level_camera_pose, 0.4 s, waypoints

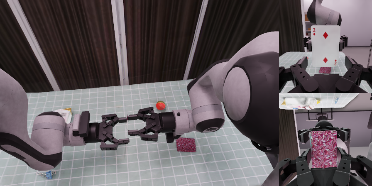R -34 599 369, -100 0 -8, 8 0 -100, 53. L -54 630 366, 100 0 8, 8 0 -100, 80. Camera 809, -1 75 66, 100 1 0
R492650342400500492508500400053 L487658341600500508508500400080

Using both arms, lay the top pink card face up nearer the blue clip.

R492650342400500492508500400042 L486657341600500509509500400080
